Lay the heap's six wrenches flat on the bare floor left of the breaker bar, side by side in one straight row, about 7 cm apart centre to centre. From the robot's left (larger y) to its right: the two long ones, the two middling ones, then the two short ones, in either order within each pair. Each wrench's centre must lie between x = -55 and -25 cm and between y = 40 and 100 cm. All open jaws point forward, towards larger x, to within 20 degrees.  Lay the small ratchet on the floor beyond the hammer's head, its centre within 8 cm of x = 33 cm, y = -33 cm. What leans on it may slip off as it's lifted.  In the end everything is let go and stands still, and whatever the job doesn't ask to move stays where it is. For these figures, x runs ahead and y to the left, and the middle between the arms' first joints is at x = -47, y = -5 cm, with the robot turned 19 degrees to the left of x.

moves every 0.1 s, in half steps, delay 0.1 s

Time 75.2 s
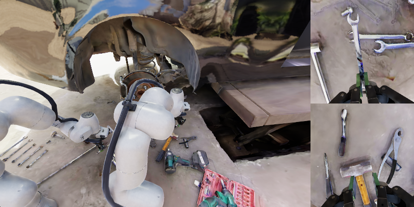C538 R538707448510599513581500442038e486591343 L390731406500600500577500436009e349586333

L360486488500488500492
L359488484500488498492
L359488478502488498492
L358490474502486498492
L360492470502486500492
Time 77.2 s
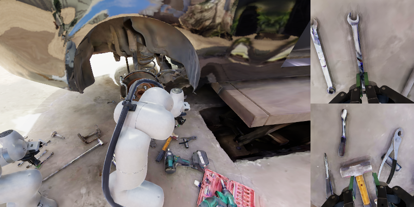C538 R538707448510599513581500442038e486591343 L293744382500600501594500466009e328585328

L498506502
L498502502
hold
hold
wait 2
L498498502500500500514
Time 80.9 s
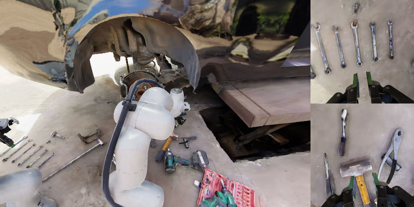C538 R538707448510599513581500442038e486591343 L262702394502600508594500465020e332584309

done
